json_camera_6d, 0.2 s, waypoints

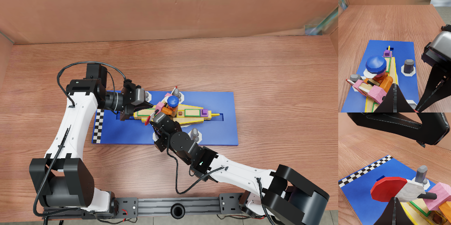R -58 40 768, -67 -51 53, 70 -67 25, 0. L -65 -21 722, 91 10 41, 5 94 -35, 0. Camera 909, 0 -36 -93
{"right": {"position": [-0.058, 0.040, 0.768], "rotation": [-0.228, -0.542, -0.809, 0.703, -0.667, 0.249], "gripper": 0.000}, "left": {"position": [-0.065, -0.021, 0.722], "rotation": [0.416, -0.334, -0.846, 0.048, 0.937, -0.346], "gripper": 0.000}}

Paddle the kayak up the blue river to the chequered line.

{"right": {"position": [-0.037, 0.043, 0.741], "rotation": [-0.206, -0.532, -0.821, 0.709, -0.659, 0.249], "gripper": 0.000}, "left": {"position": [-0.053, -0.004, 0.740], "rotation": [0.416, -0.355, -0.837, 0.048, 0.928, -0.369], "gripper": 0.000}}
